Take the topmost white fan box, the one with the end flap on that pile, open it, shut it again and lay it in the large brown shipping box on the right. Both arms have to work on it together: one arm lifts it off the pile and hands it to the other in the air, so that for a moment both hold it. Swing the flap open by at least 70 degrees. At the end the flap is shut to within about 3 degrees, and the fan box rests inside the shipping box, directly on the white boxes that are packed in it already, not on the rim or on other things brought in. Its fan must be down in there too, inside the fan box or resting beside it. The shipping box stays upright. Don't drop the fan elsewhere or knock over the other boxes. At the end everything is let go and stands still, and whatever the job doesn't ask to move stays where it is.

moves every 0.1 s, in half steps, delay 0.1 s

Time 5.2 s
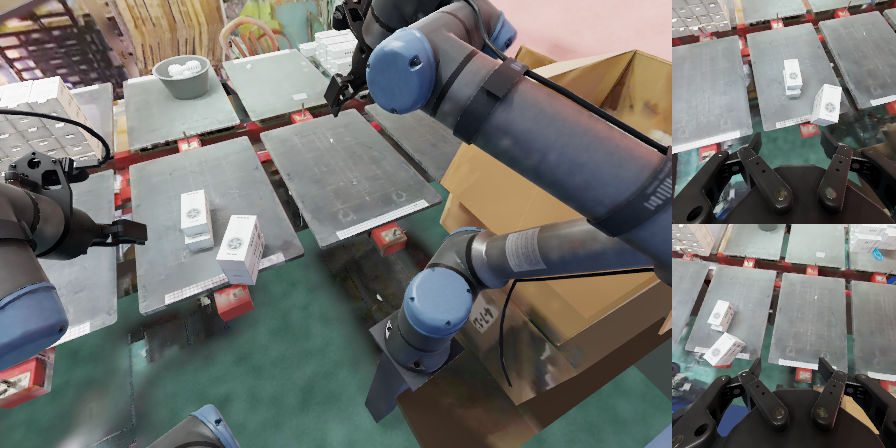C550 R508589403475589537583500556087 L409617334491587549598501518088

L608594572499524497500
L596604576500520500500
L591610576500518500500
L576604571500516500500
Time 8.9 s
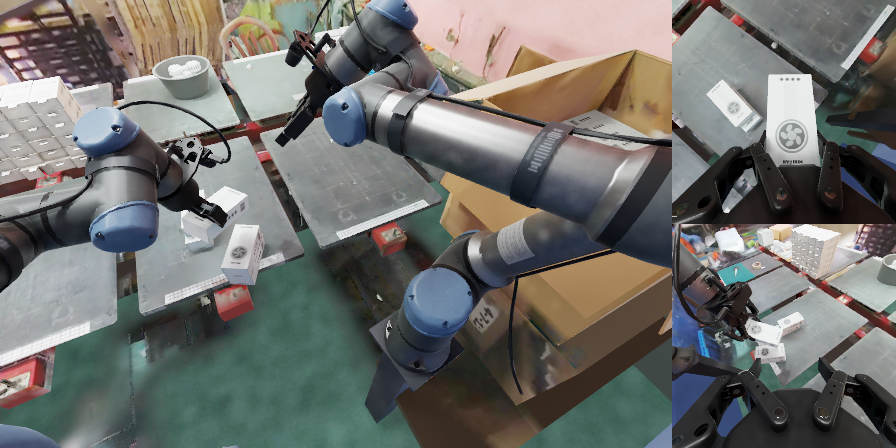C550 R468599392431572498507510599087 L428634367510595530588505453068

R381532469506424525500 L450408507476560514490
R393526471506430525500 L457418508478554513490
R403524473504438523500 L459428506481548512490
R434518482503456516500 L473452505486534508490
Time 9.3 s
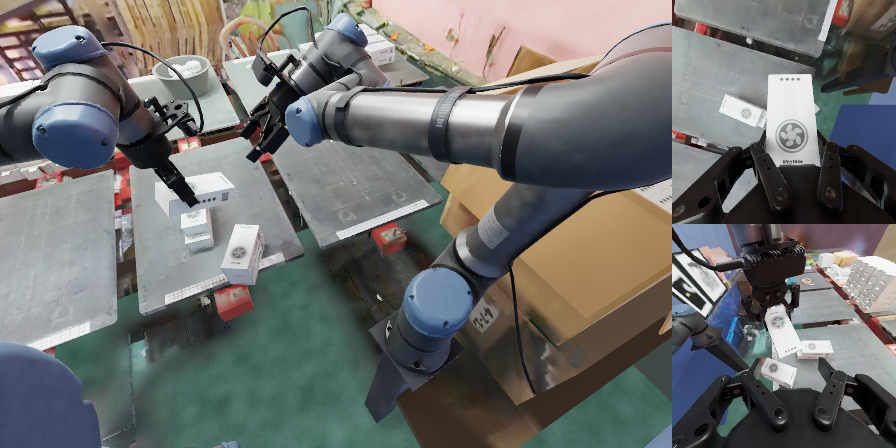C550 R446605386429560464457503590087 L418617369509599510562502422068

R454512487503470510500 L482468504492522505490
R481504495502488505500 L493488502495510502490
R490500498 L496494500
hold
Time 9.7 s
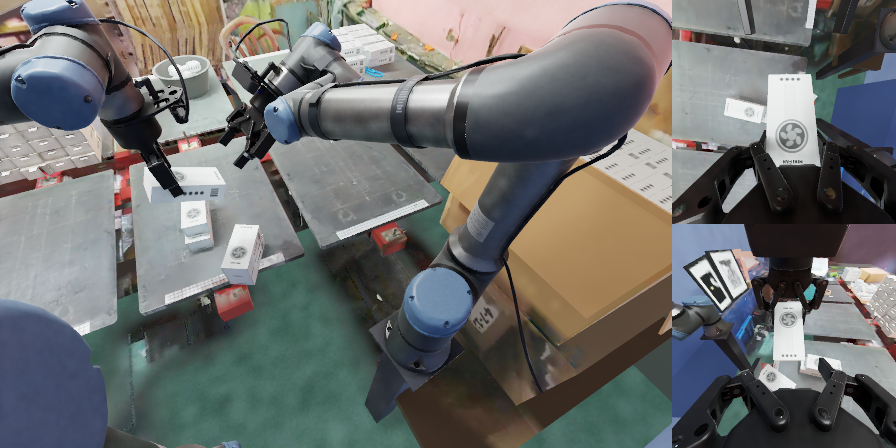C550 R440607385431558456446500584087 L416613369507600504554500416068

hold
hold
R489510494
R477520487
R457538473
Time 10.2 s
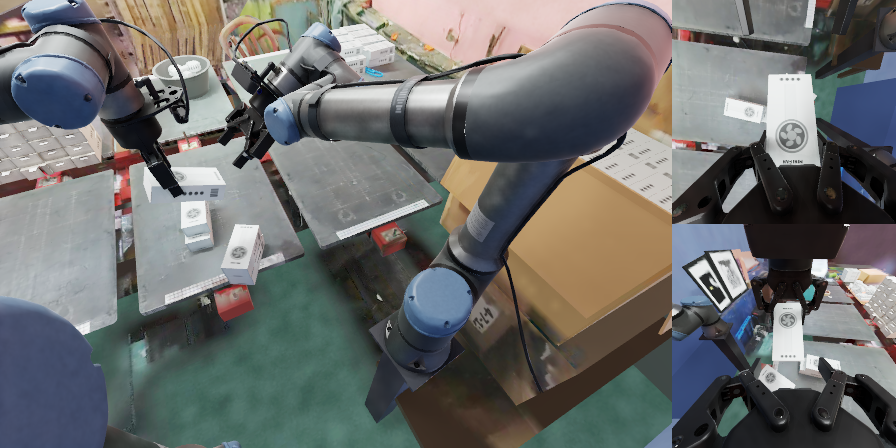C550 R439607384431557456446500584087 L416613369507600504554500416068

R444548467497500501500
R441552463
R448546468
R468530478
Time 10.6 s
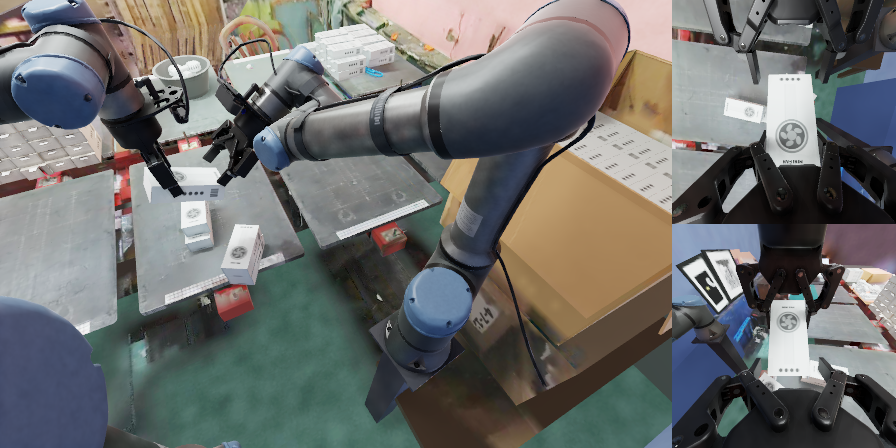C550 R428616378431556455446500584087 L416613369507600504554500416068

R480518486
R493508495500500500460
R496506499500500500460
R500502500500500500460
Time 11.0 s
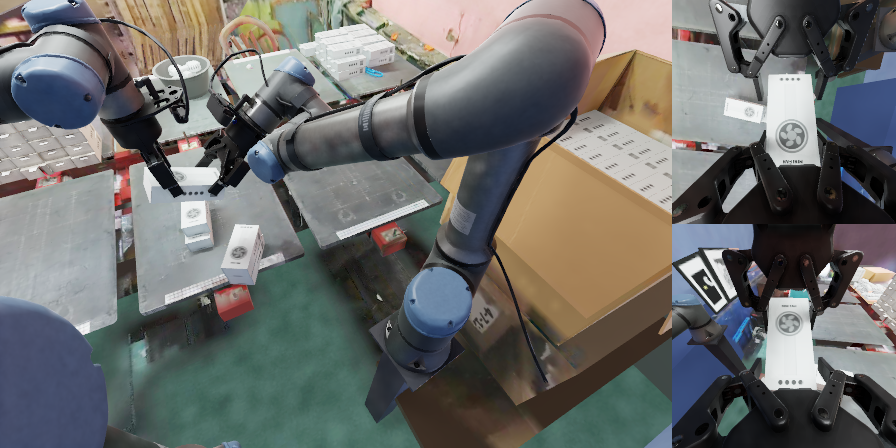C550 R426618376431556455445500584070 L416613369507600504554500416068

R500502500500500500460
R500502500501500498460
R500502500500500500460
R500502500500500500460 L502500501500500500520
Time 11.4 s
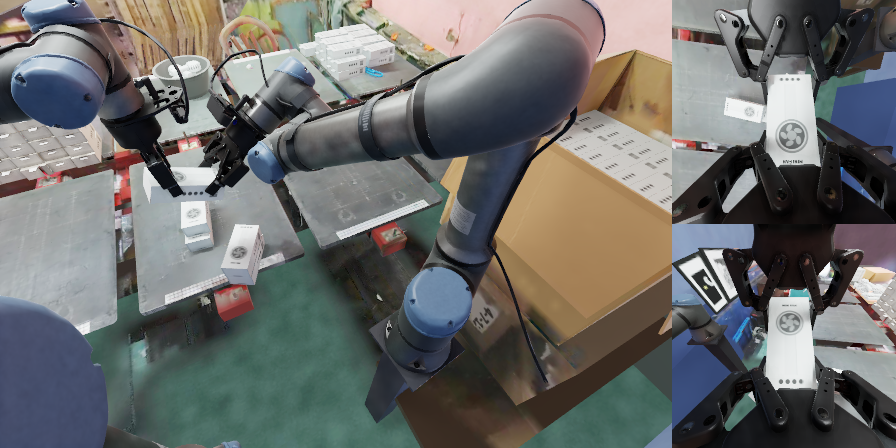C550 R426618376431557455445500584068 L416613369507600504554500416068

L501498503500500500520
L498498499505500493520
L494500498509500486513
L488500491520498469500
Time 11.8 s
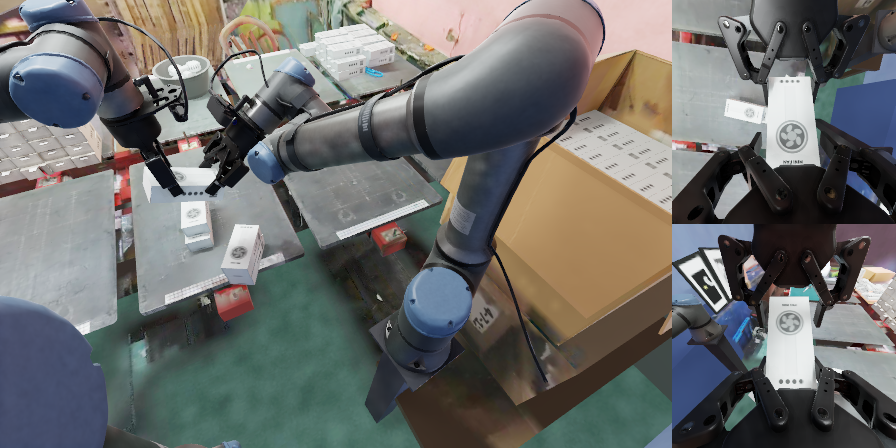C550 R426618376431556455445500584068 L416612369510599506554500416087

L484496490529500457500
L480494486535500447500
L480494486537500445500
L480494486536498443500
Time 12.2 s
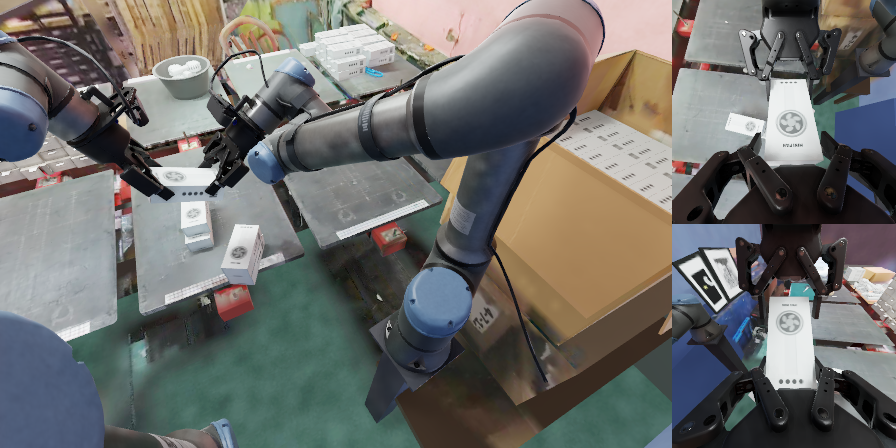C550 R426619376431556455445500584068 L413611367540588526554500416087

L480492486536500443500
L480492486534500449500
L481494487532500454500
L486496491522500468500
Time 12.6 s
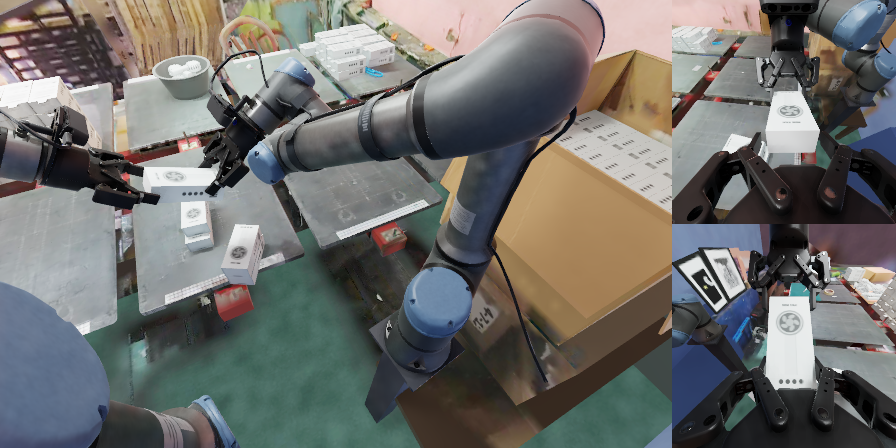C550 R426619376431556455445500584068 L410610365564565541554500416087

L491498495515500478500
L497502497506500489500
L499504497
L500504500
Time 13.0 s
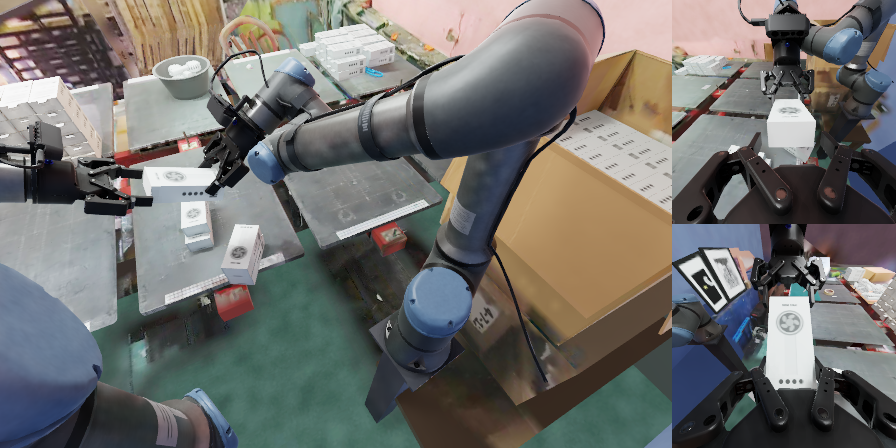C550 R426619376431556455445500584068 L408609364571552547554501416087

L500504500
L500504500
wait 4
L497500497
L493498495
L495498496499500502469
